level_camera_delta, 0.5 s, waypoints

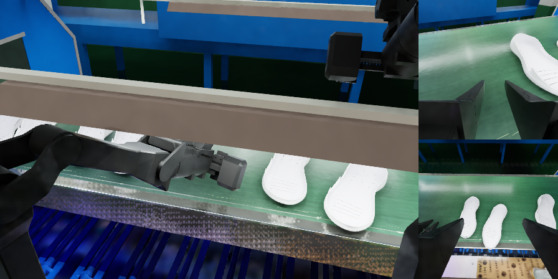R 262 193 499, 17 65 74, 97 1 -23, 86. L 18 436 647, 49 47 74, 83 2 -56, 30. Camera 496, 0 51 86, 100 0 0

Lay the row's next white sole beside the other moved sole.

R500500500500500500500 L339509529491478503501
